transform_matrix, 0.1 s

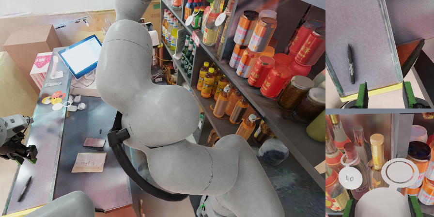R 545 -344 945, 6 -90 -43, -100 -8 2, 62. L 320 442 484, 1 0 -100, -22 -98 0, 44. Camera -129 6 1144, 65 -18 -74, -26 -97 0
right matrix: 0.050 -0.997 0.064 0.545 -0.427 -0.080 -0.901 -0.344 0.903 0.018 -0.429 0.945; gripper: 0.062
left matrix: 0.976 -0.218 0.007 0.320 -0.218 -0.976 0.003 0.442 0.006 -0.004 -1.000 0.484; gripper: 0.044

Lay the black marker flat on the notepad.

right matrix: 0.040 -0.997 0.072 0.556 -0.435 -0.082 -0.897 -0.351 0.900 0.004 -0.437 0.940; gripper: 0.045
left matrix: 0.970 -0.243 0.006 0.298 -0.243 -0.970 0.001 0.497 0.005 -0.003 -1.000 0.434; gripper: 0.045
